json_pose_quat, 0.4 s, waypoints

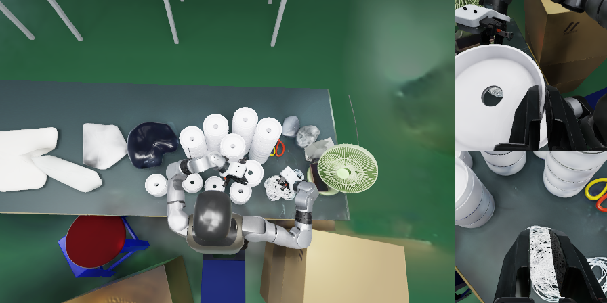R 216 -278 170, 45 49 -75, 72 -69 -2, 16. L 165 -113 310, -37 -75 -55, -91 41 4, 4. Camera -19 -33 1155, 35 -1 -94, 2 -100 1
{"right": {"position": [0.216, -0.278, 0.170], "rotation": [0.146, -0.861, -0.363, -0.325], "gripper": 0.016}, "left": {"position": [0.165, -0.113, 0.310], "rotation": [0.409, 0.484, -0.735, 0.241], "gripper": 0.004}}

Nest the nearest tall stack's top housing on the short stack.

{"right": {"position": [0.217, -0.278, 0.170], "rotation": [0.143, -0.861, -0.363, -0.327], "gripper": 0.017}, "left": {"position": [0.124, -0.093, 0.200], "rotation": [0.401, 0.475, -0.743, 0.250], "gripper": 0.000}}
